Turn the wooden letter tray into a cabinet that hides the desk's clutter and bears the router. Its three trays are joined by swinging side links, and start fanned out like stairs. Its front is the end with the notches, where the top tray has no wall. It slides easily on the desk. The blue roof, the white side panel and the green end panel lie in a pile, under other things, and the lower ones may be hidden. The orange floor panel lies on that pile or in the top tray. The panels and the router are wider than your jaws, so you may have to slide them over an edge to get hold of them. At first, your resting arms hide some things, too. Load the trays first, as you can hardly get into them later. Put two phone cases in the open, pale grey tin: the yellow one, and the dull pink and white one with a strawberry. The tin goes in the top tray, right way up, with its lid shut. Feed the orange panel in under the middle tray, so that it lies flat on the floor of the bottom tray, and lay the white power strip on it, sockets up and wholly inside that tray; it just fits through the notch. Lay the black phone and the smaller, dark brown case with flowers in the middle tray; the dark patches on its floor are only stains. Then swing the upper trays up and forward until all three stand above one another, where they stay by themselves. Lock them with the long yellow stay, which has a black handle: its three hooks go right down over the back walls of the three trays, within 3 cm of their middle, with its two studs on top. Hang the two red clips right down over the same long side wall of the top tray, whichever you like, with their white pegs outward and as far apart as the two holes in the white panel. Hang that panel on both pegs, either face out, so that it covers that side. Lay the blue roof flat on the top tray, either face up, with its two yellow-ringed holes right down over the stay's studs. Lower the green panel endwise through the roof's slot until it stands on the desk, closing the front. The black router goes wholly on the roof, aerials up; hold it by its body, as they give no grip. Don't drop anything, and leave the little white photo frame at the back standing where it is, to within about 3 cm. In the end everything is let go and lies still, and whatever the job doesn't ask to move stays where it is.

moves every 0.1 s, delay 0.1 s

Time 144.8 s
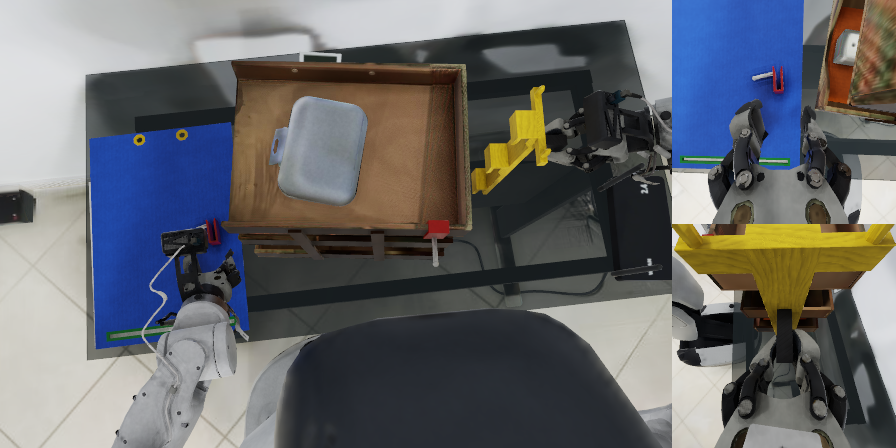C578 R575693319417556500501502600017e617607260 L443744286489574566599500516049e417688171

R481519498
R480516497501501500490e489499509
R487509498e489497508
R489506497
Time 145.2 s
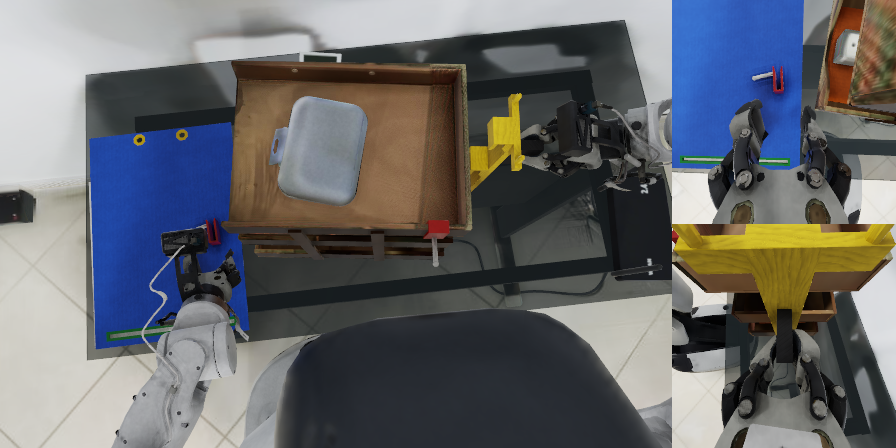C578 R569699319417556502502500600017e614607262 L443744286489574566599500516049e417688171

R488504499
R485503499499500499490
R490501500
R492500500
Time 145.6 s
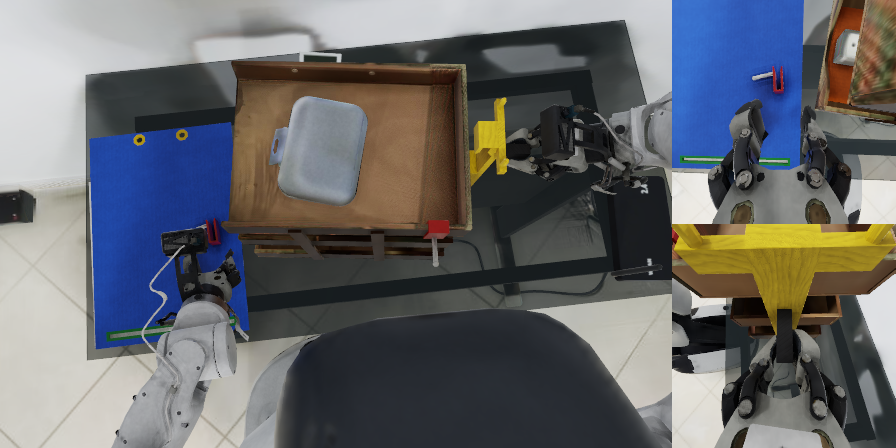C578 R565700318418557502503501600017e612606263 L443744286489574566599500516049e417688171

R492500500
R491500500
R491500500e491497505
R491500501e490496505
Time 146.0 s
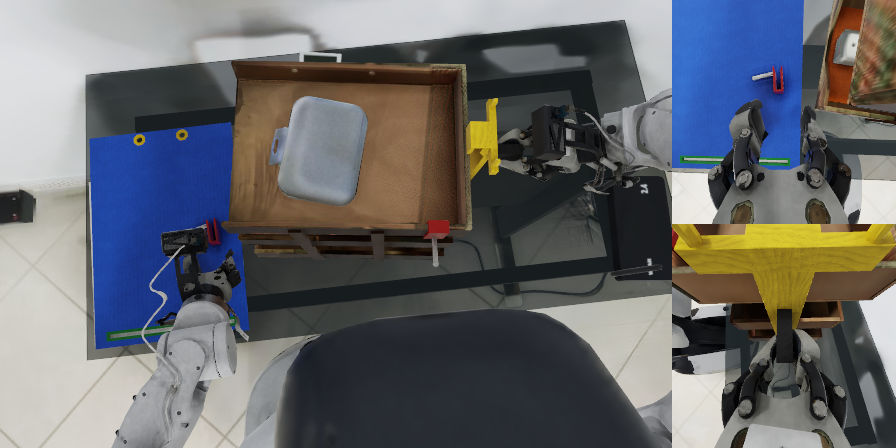C578 R562700319418557502503501600017e610606264 L443744286489574566599500516049e417688171

R493501499
R497501499
hold
hold
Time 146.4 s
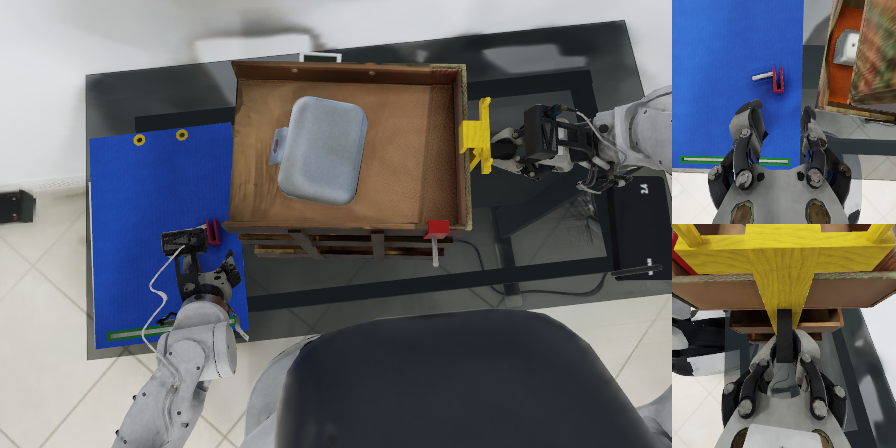C578 R560700319418557502503501600017e608605265 L443744286489574566599500516049e417688171

hold
R499502500
R499504500
R499505499
R499504500
R499505501
R499506501
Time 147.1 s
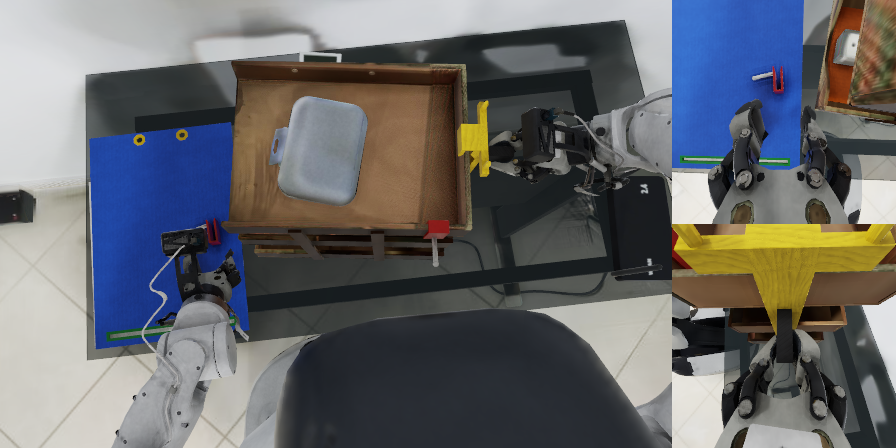C578 R560702318418557502503501600017e608606266 L443744286489574566599500516049e417688171

R499505501
R500505501
R500506501
R500507500
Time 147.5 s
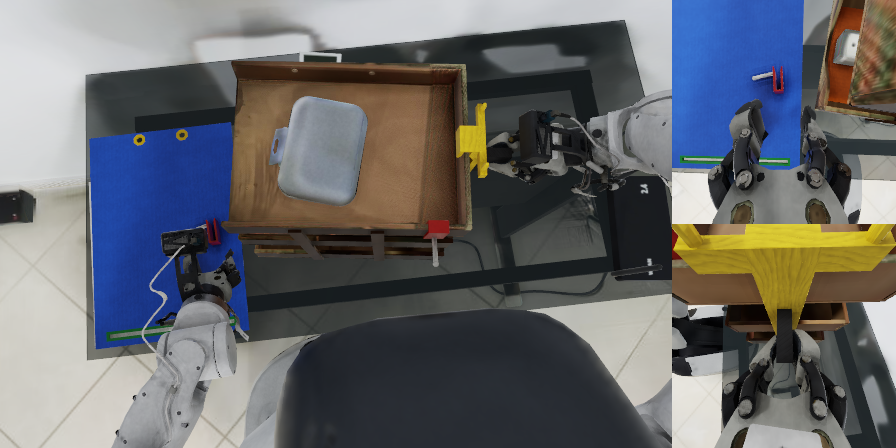C578 R560704319418557502503501600017e608608267 L443744286489574566599500516049e417688171

R500507500
R499507500
R499505501
R500506500
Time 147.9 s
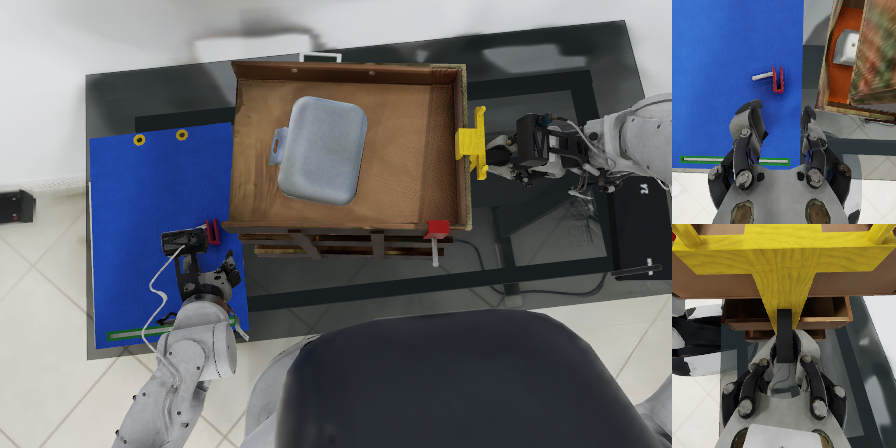C578 R560707318418557502503501600017e608609268 L443744286489574566599500516049e417688171

R500506501
R500504500
R499503501
R499503501
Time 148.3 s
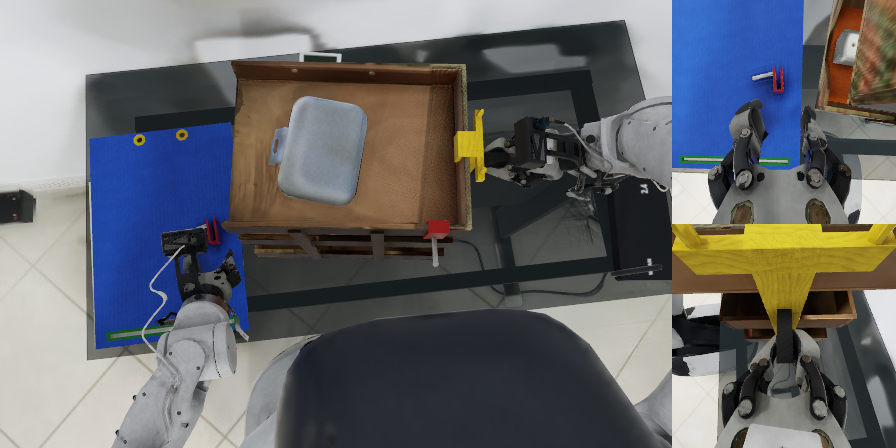C578 R560709318418557502503501600017e607611268 L443744286489574566599500516049e417688171

R500503500
R500500500
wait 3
R501500500500500500523
R501500500500500500523
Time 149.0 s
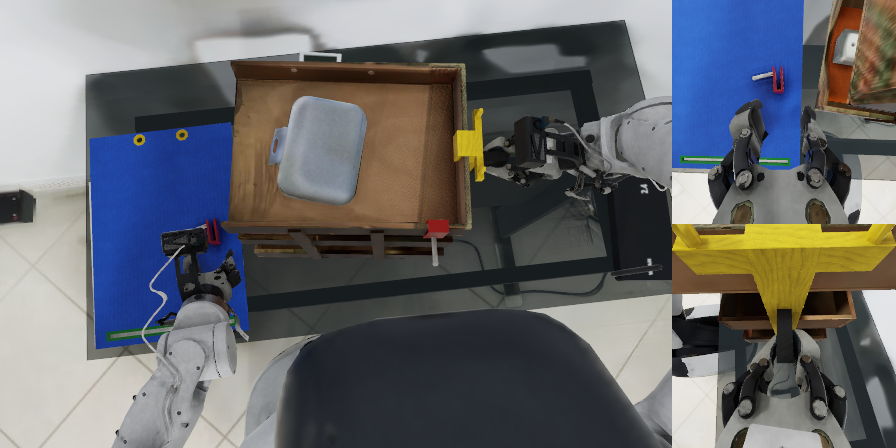C578 R560709319417556502503501600018e608611269 L443744286489574566599500516049e417688171

R501500500500500500519
R501500500500500500505
hold
hold
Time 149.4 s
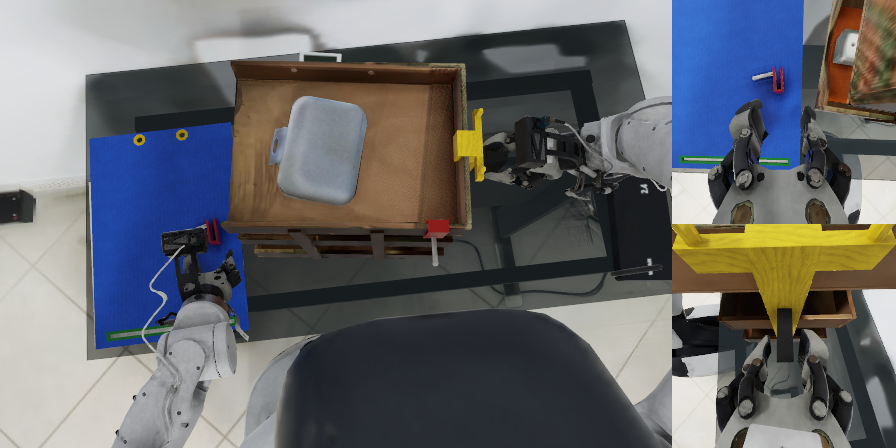C578 R560709319417556502503501600039e608611269 L443744286489574566599500516049e418689172

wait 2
L495505510502499500500
L491510520504498500500
L489515523503498501500
L491517520502499501500
L494520516
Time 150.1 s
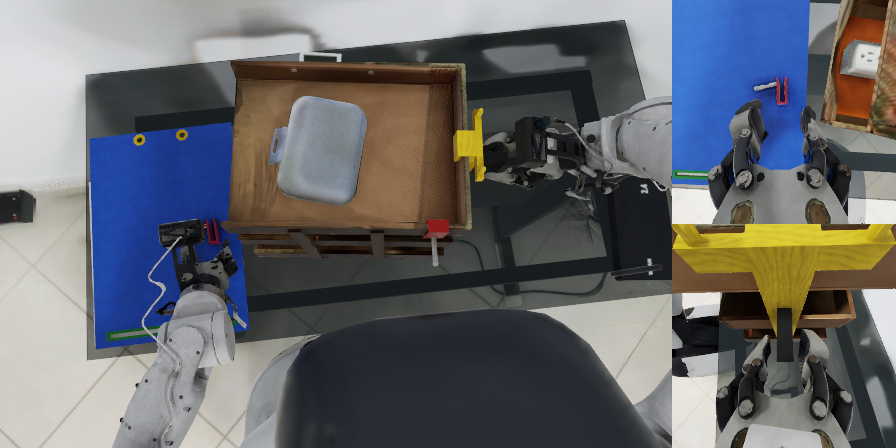C578 R560709319417556502503501600039e608612268 L440748293487572568598500518049e420691174

L497523513
L499523510
L499521509
L499516507
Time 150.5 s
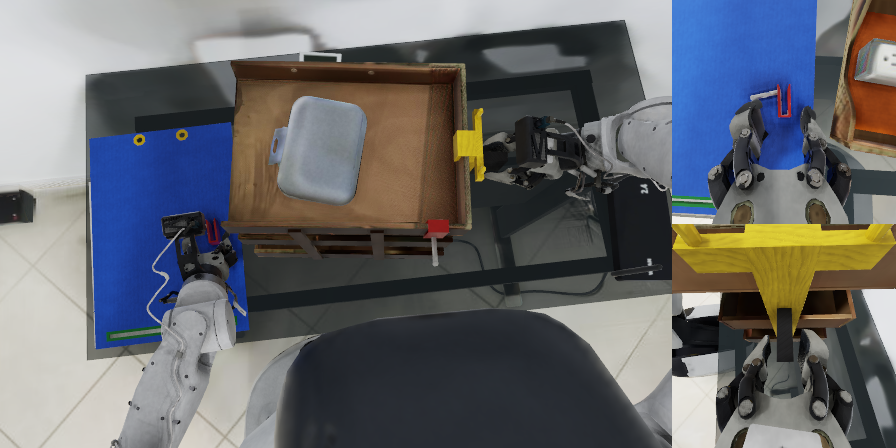C578 R560709319417556502503501600039e608612268 L439757298487571569598500518049e422693178

L499512506
L500506503
L501503501
hold
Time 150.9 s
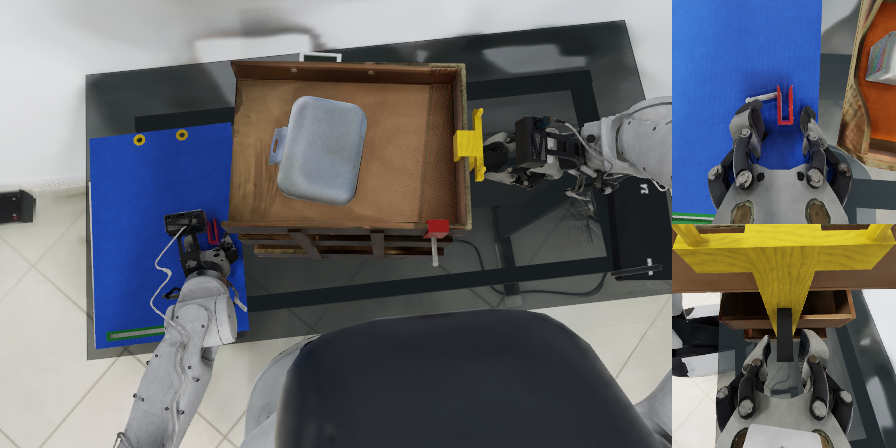C578 R560709319417556502503501600039e608612268 L438761299487571569598500518049e424695180

hold
hold
L501500501501500500460
L501500501500500500460
L500500500500500500463
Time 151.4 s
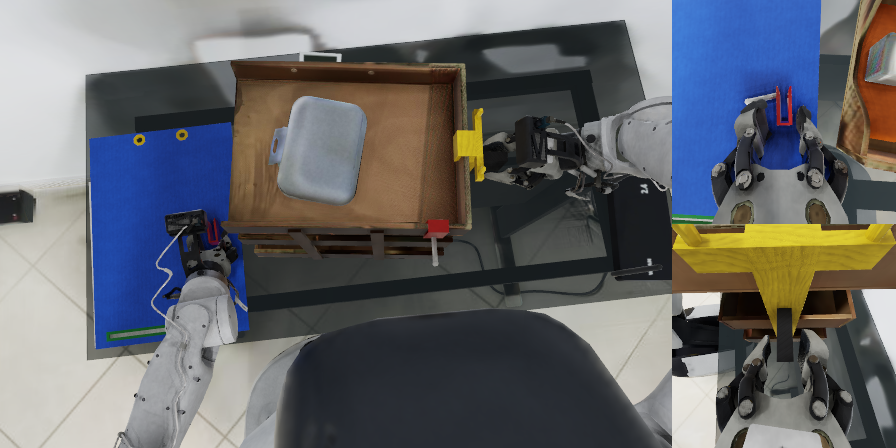C578 R560709319417556502503501600039e608612268 L439761300487571569598500518028e424695180

L500500500500500500481
L500500499500500500481
L500500499500500500481
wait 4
R516496499 L499487500
R532492499 L499473500
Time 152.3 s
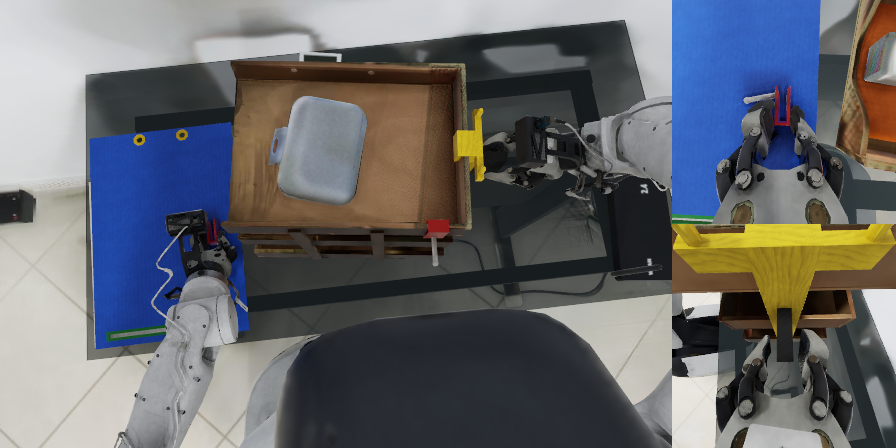C578 R561709319417556501502501600039e608612268 L439760299487571569598500518020e423694180

R540492496503500499500 L490465501506504506490
R537492493506498500500 L482467500510509511490
R523497480514493501500 L474474496513513516490
R511501469522489501500 L469475496517516520490
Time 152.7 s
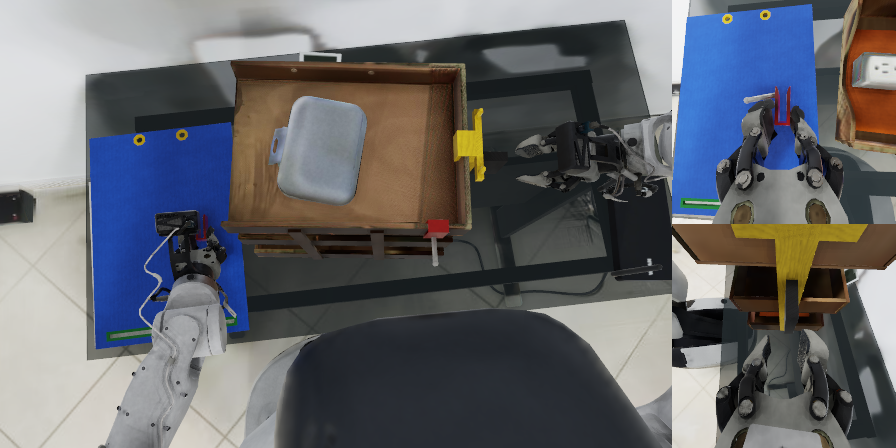C578 R574706316417556502498494600039e615611263 L434747300486563577599509510020e417689176

R502502458525487502500e531496466 L470477494518518522490
R501502457527486502500e532499463 L472478493517518522490
R500501458528486503500 L476479494517517522490
R500501458527485503500 L479479494517517522490e484479493
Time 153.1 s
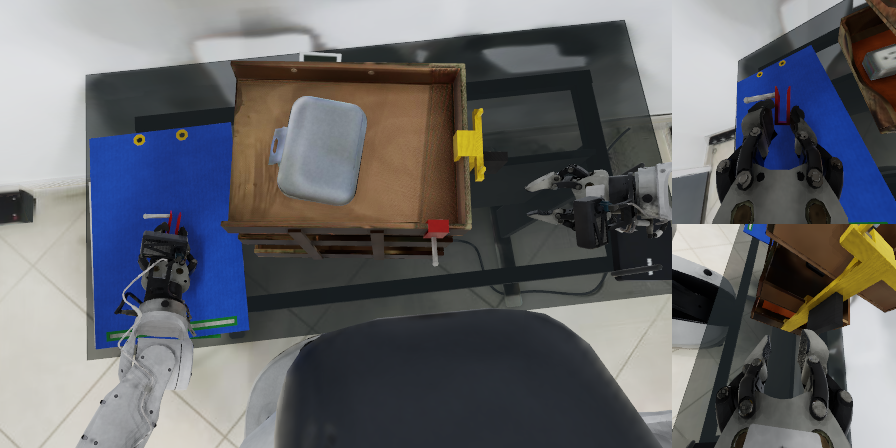C578 R576707300415552505479457588039e626610252 L425735299493536593592539492020e406678169

R501502457527485502500 L484477494517517522490
R501503457527486502500 L485475494517517522490
R501503457527486502500 L489471495518518523490
R501503457527486502500 L491470496519518523490
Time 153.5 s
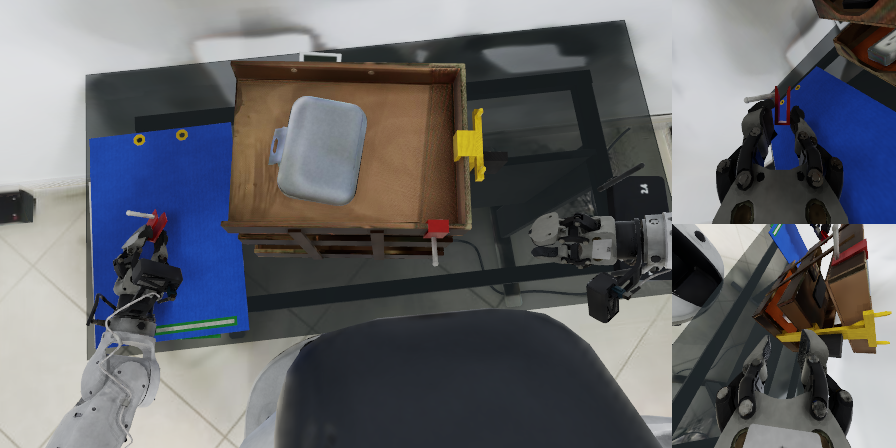C578 R577708283412547506464425556039e632610243 L421723297511511599571568485020e400671168

R501503457527486502500 L495468496519518523490
R501503456526486502500 L497467497518517522490
R501502474514492501500e509504482 L501464498519517522490
R500500492503499501500e510506480 L504463498519517522490
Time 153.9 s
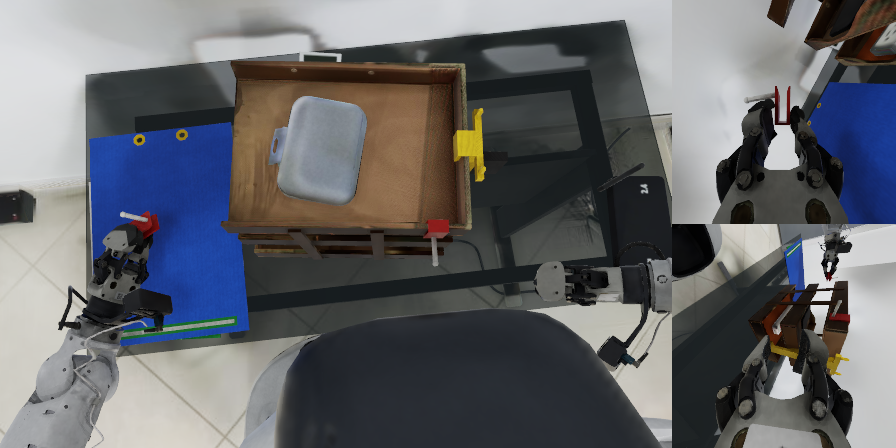C578 R578710266410542504459411517039e634610238 L422710294536493593542590491020e394665171

R499497503 L507462498519517522490
L509461498520518522490
Re506506486 L512462498520518522490e494493510
Re508508483 L514463499520517522490e495496510
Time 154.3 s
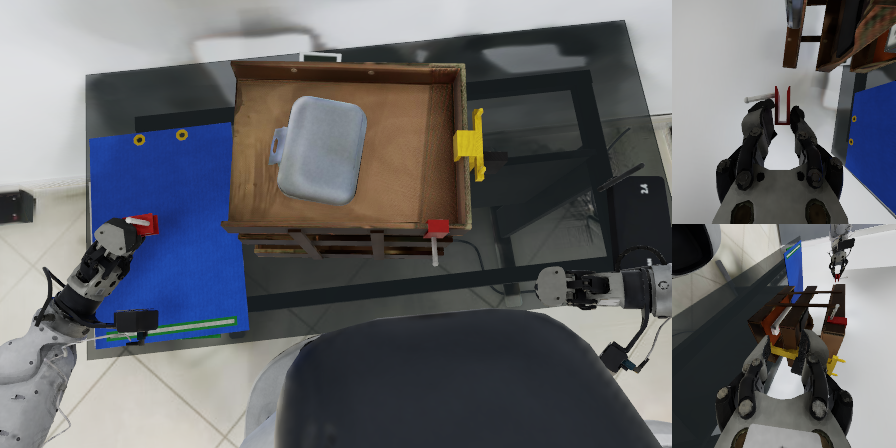C578 R578710265409542504459410515039e636611233 L427695291563485576511599510020e389659176

R499498501 L516463499520517522490
L519463499520518522490
L522465499520518522490e496499516
Re505506488 L523468499520518521490e499505516
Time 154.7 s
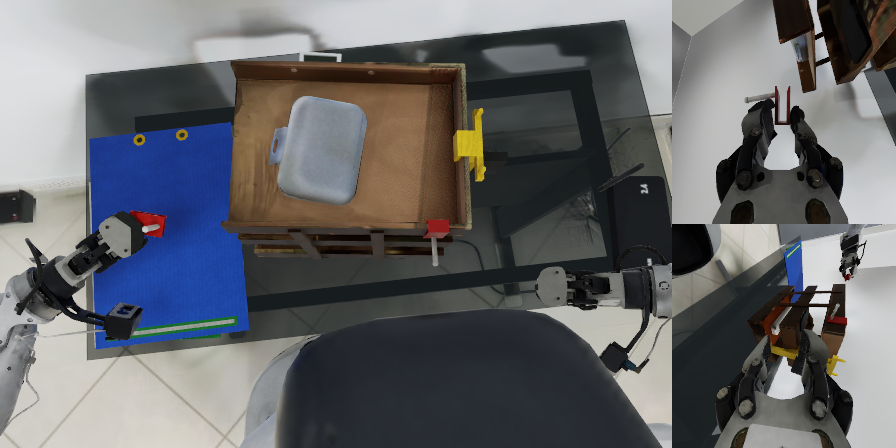C578 R578710265409542505460410515039e638613229 L435683289584492554485592536020e387656182

Re506508486 L524469500521518520490
R498499502 L526472501522518521490
L528477500521519522490
L529479500521519522490e502508531
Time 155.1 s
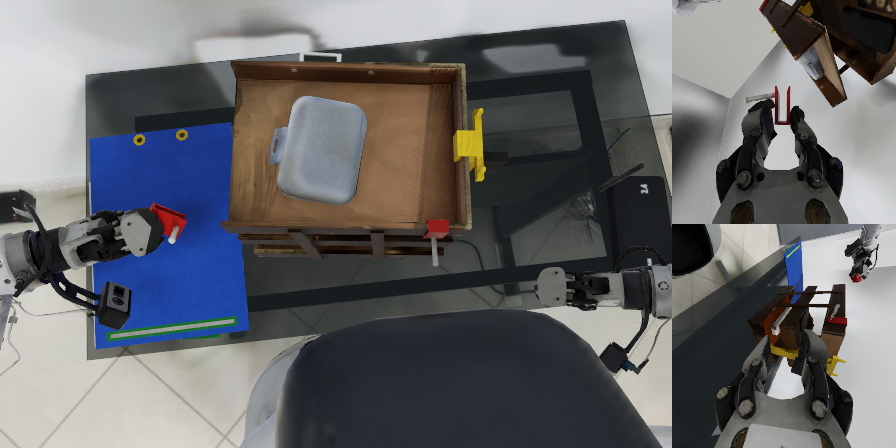C578 R578710265409541505460410515039e640615226 L445674288595509530473572564020e386657190

L529482501521519521490e504510533
Re503504492 L530484502520518519490
Re503505490 L533490502520518521490
L536493502521519522490
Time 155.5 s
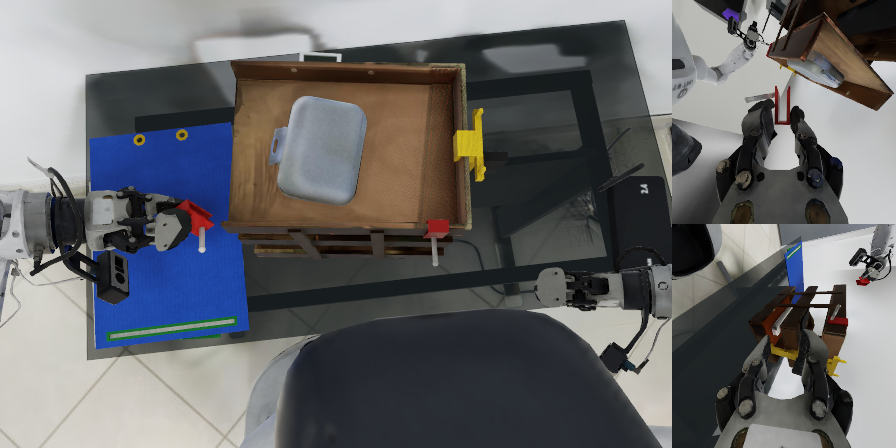C578 R578710265409542505459410516039e640616225 L456671287593535510474543587020e386659203

L538495502521520521490e507494543
L538497502520519520490e508490543
L536504501518517518490
L535508501516516516490
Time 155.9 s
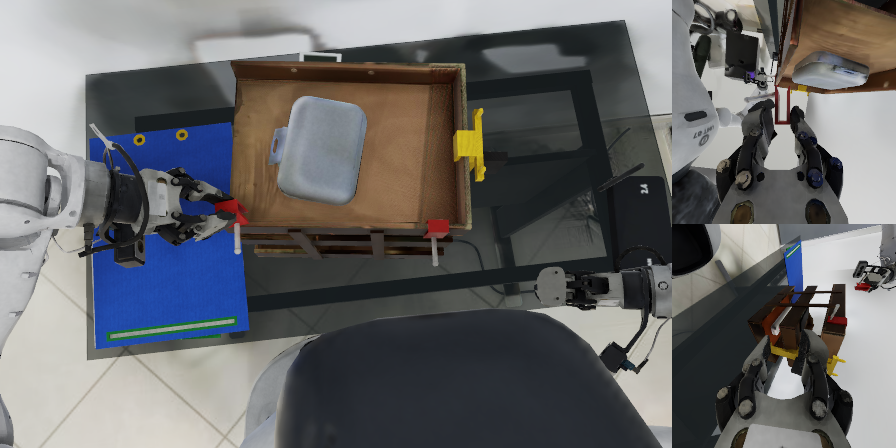C578 R578710265409541505460410515039e641617223 L470672288579561501490512599020e389659219

Re502504493 L523513501510510510490e507496520
Re502504492 L511515500505505504490e499493505
L501512500
L501504499
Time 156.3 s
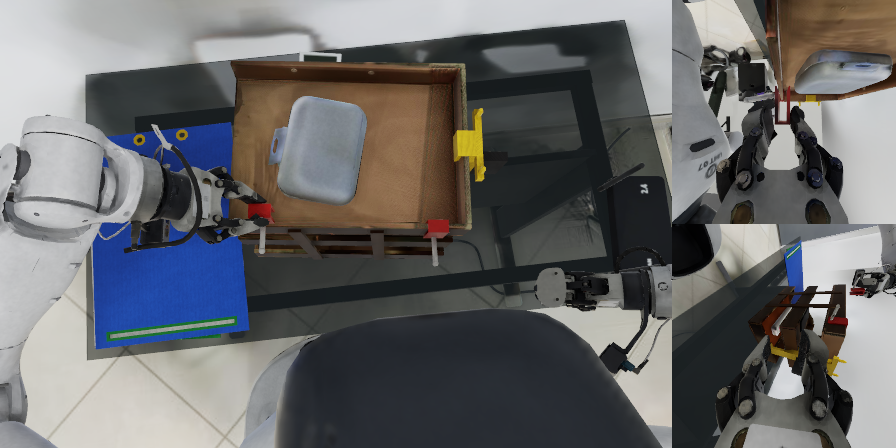C578 R578710265409541505460410515039e641618222 L477677289571570499501500600020e392659226

hold
hold
L500505498
L500510496
L500512496
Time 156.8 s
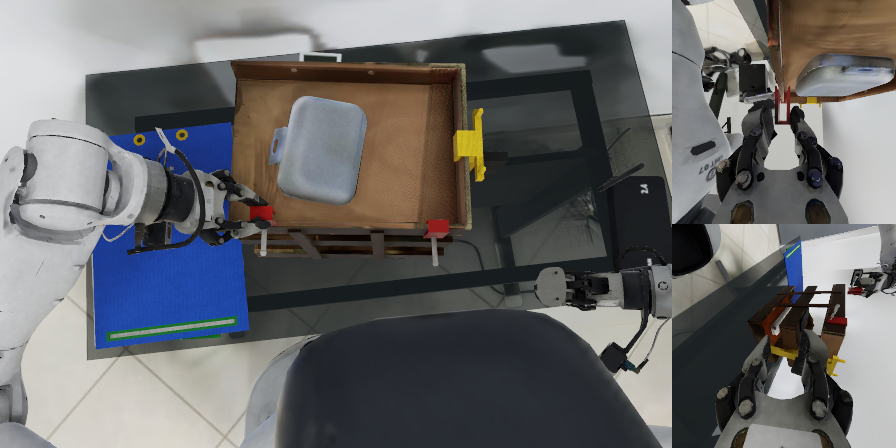C578 R578710265409541505460410515039e641618222 L477679288571571499502499600020e392659225

L500512499e497498495
L500511500e499501496
L499512500
L500513500
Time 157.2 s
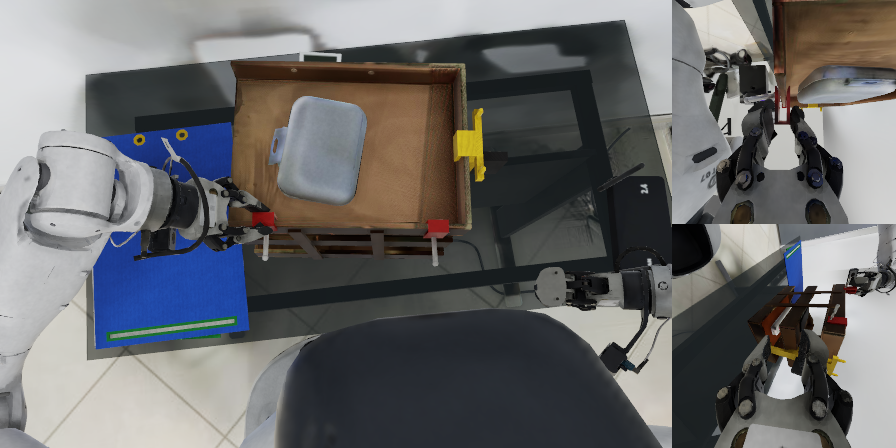C578 R578710265409541505460410515039e641618222 L477685288571571499502499600020e393662223

L501514500
L500514501
L500514501
L500509501
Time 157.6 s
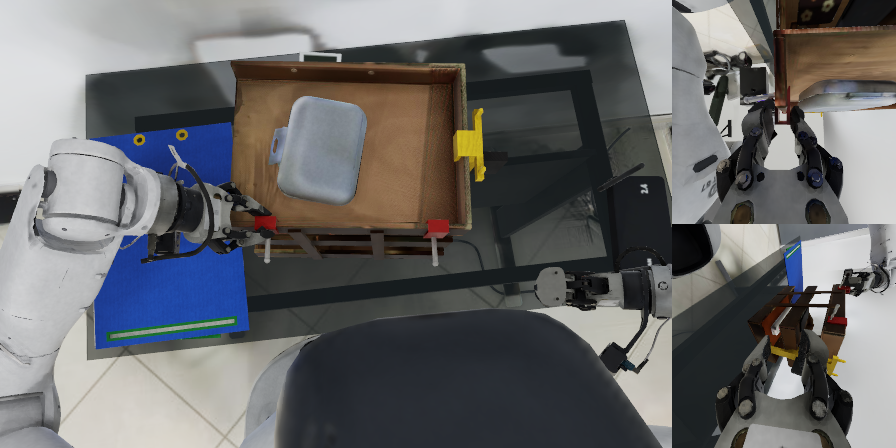C578 R578710265409541505460410515039e641618222 L477690288571571499502499600020e397670222

L500503501
hold
hold
L499500501500499500517
L499500501500499500517
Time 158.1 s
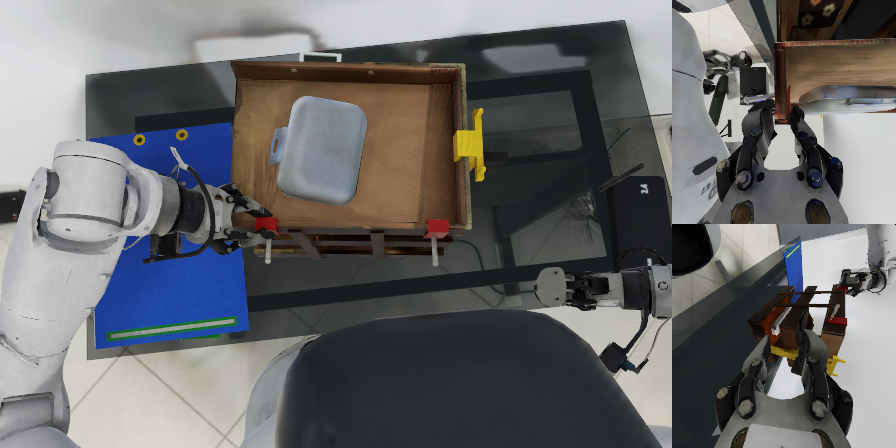C578 R578710265409541505460410515039e641618222 L477691288571570499502500600020e399673222

L499500500500500500514
hold
hold
hold
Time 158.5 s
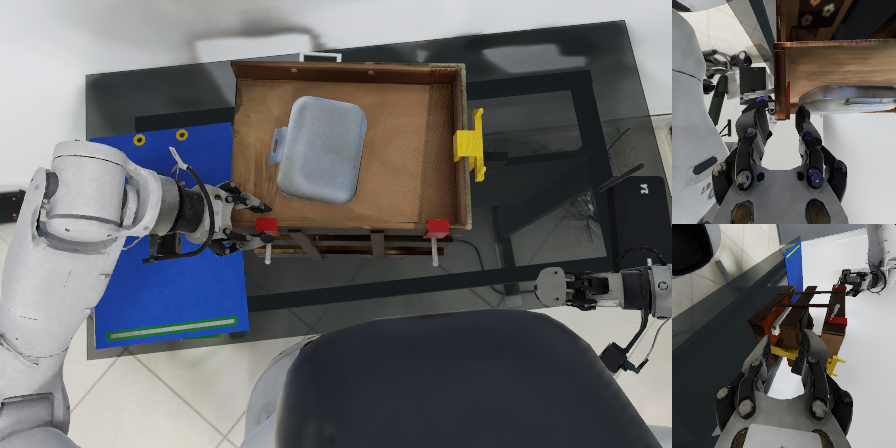C578 R578710265409541505460410515039e641618222 L477691288571570499502500600035e398672222

L495486501
L491472501
L486468503499496501500
L484471502497493500500e478465497
L482481501491486499500e476466486
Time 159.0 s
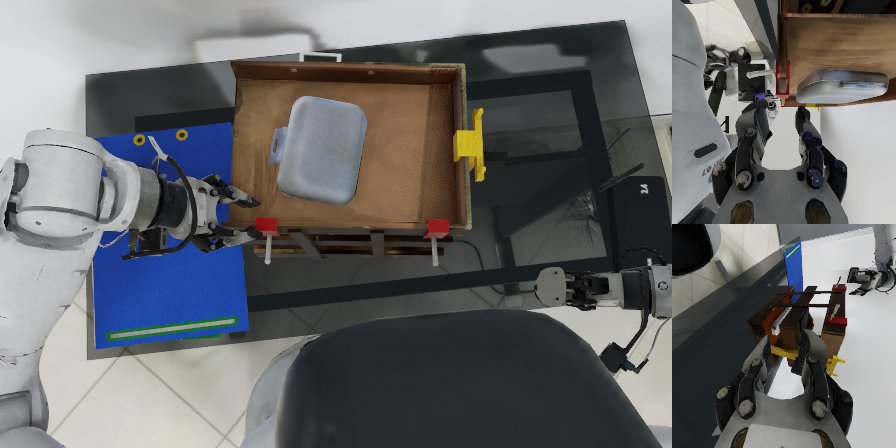C578 R578710265409541505460410515039e641618222 L474681288572569500498502600035e394665222

L479491501487480499500
L479498499483476498500
L479500498482473497500
L478503498481472498500e483468470
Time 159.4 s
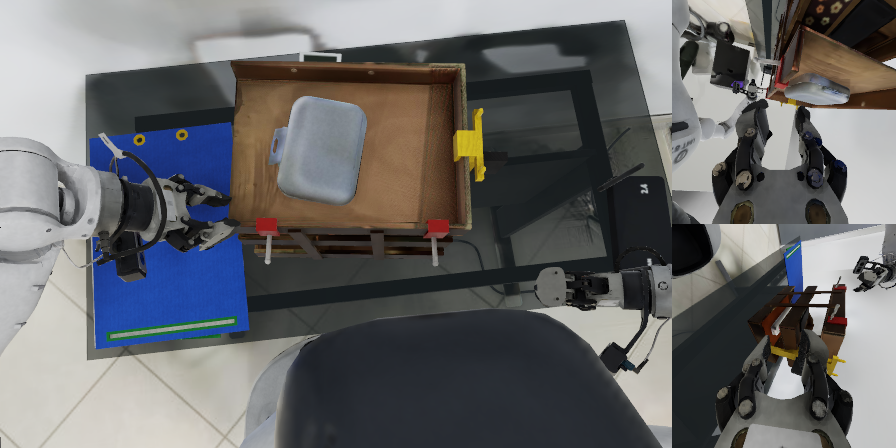C578 R578710265409541505460410515039e641618222 L466677288573568508469523592035e386654214

L479505498481473499500e485466472
L479508498481473500500
L482509497481472500500
L482515495481472501500
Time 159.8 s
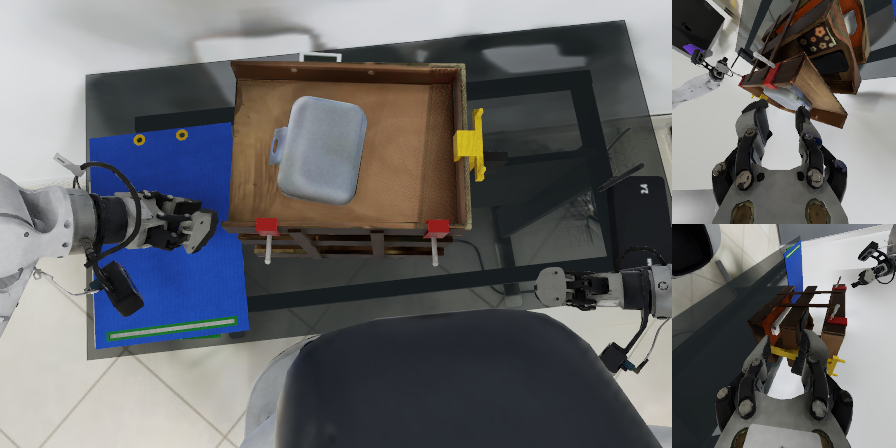C578 R578710265409541505460410515039e641618222 L457679288570569518438547563035e381643204

L482517495482472501500
L483524493483472502500
L484529492483472502500
L487537487483472502500
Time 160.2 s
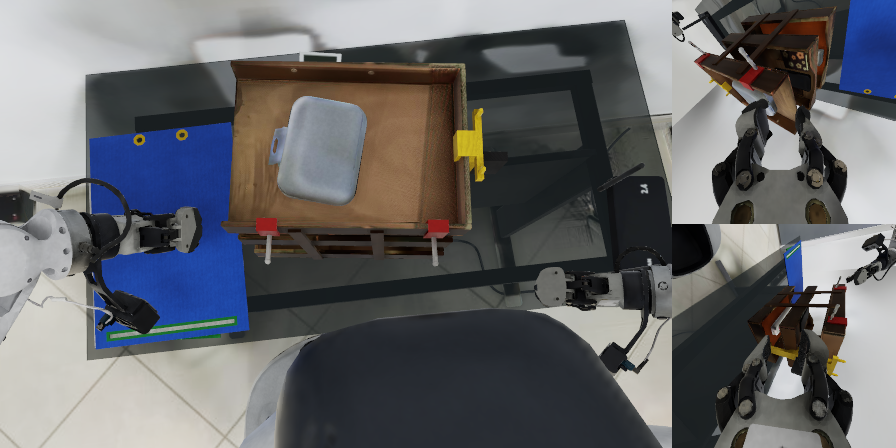C578 R578710265409541505460410515039e641618222 L450686287560575528420557519035e380633196

L488543485483471503500
L489549479483471503500
L489551477483471503500
L488553473482472502500
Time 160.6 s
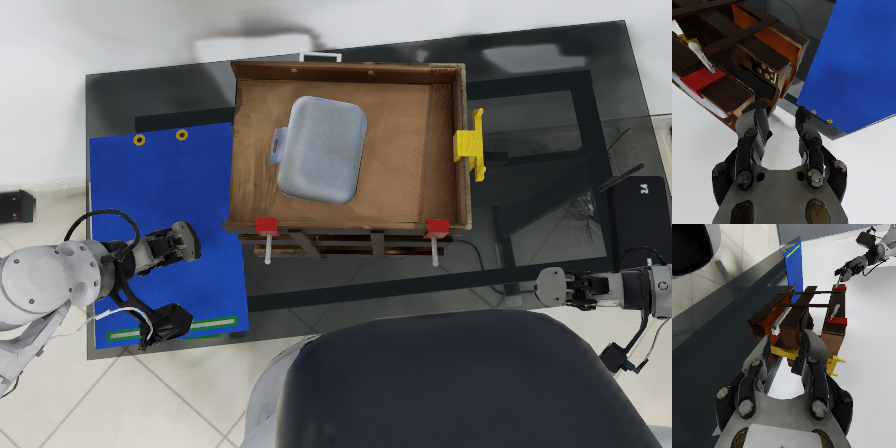C578 R578710265409541505460410515039e641618222 L444703282545583533421554470035e380627193

L488551472483472501500
L486549471482472501500
L485546471482472501500
L482542472482471501500
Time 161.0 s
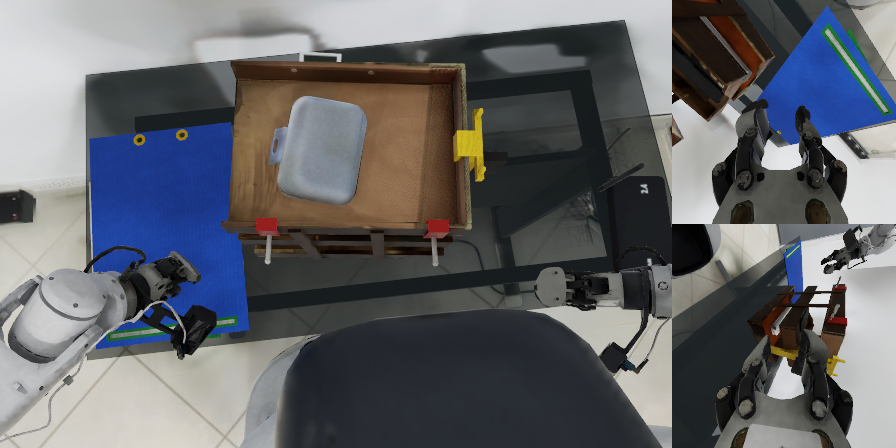C578 R578710265409541505460410515039e641618222 L438723271531591527443541429035e380629193

L479539471482471501500
L477536472483472502500
L476533472483471502500
L477531474483471502500
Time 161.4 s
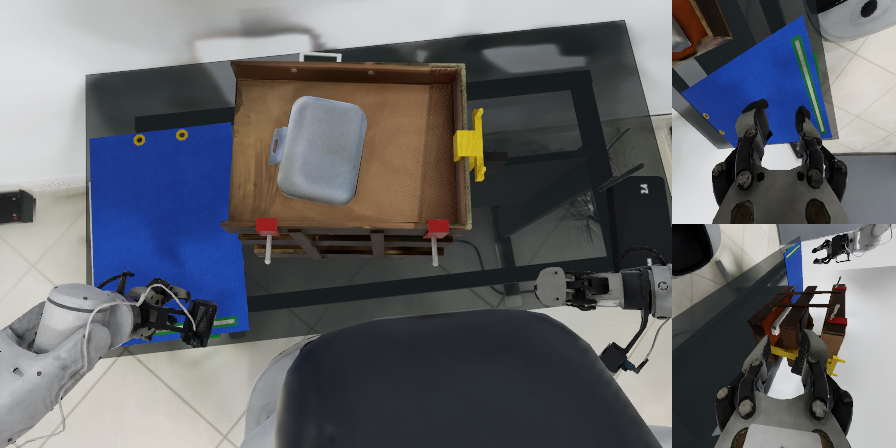C578 R578710265409541505460410515039e641618222 L430738260522597515479519404035e380633193

L477529475484472503500e502520494
L485529483490482502500e503527491
L492531488494490501500
L497520493497496500500
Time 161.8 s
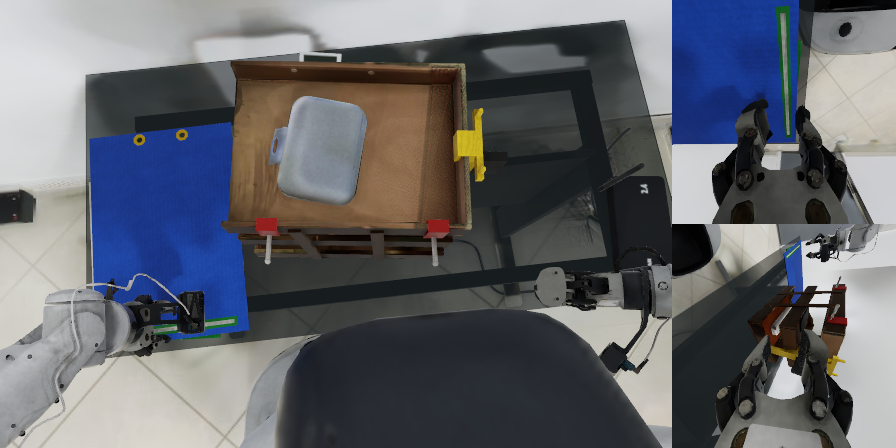C578 R578710265409541505460410515039e641618222 L423749252517599503510502401035e381640192

L499506499
hold
hold
hold
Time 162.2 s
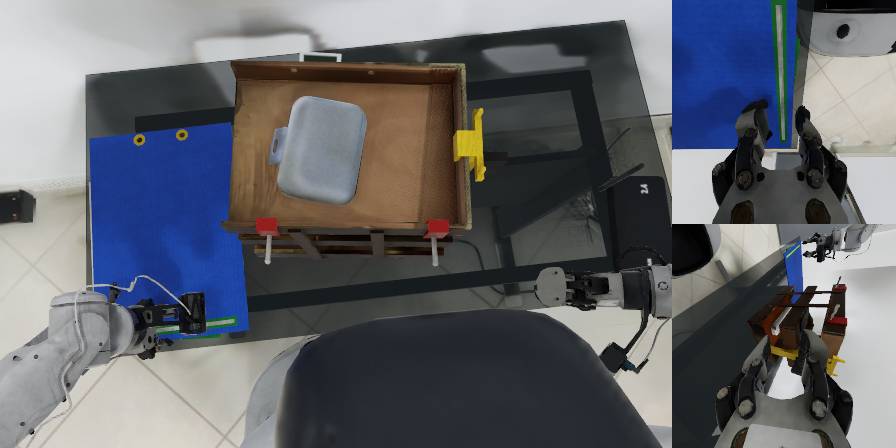C578 R578710265409541505460410515039e641618222 L423752251517599502512500401035e382645191

L498511500500500500465
L498522500500500500465
L500525499499499499477
L501522500
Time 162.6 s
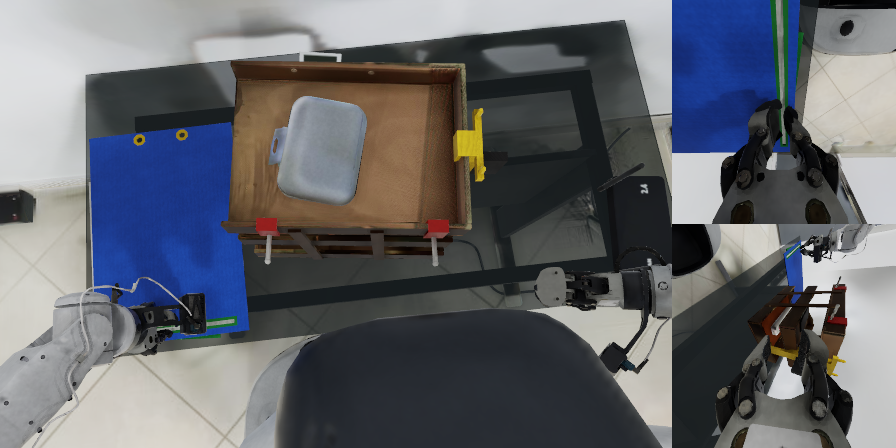C578 R578710265409541505460410515039e641618222 L422759251517599502513500401000e383649190

L500517501
L501513500
L501507500
L501502500e499499503
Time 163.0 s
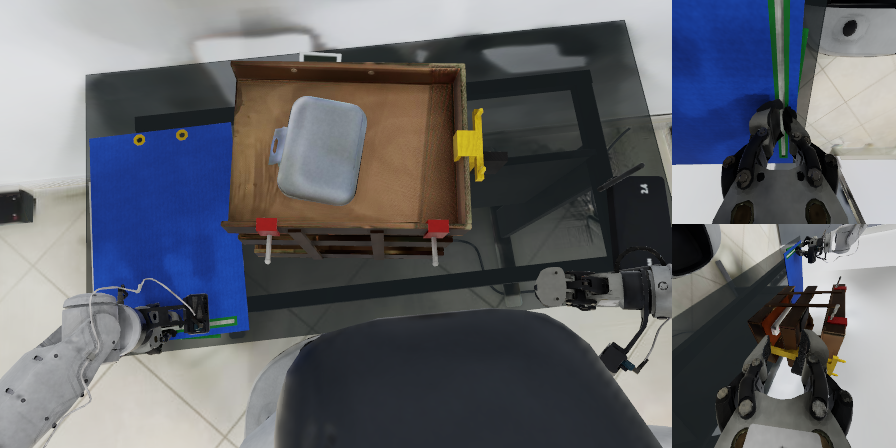C578 R578710265409541505460410515039e641618222 L422764251517599502513500401000e384654190

Le499497503
hold
hold
L501501501
